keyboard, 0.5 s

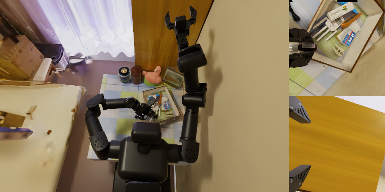R 200 536 819, -5 -13 99, 96 -27 2, 108. L 118 1260 454, 42 90 10, 68 -24 -70, 24. Camera 1429, 2 89 45, 100 -2 0

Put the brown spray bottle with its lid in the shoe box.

L> d73 f61 w21 k5 e15 l3 x24
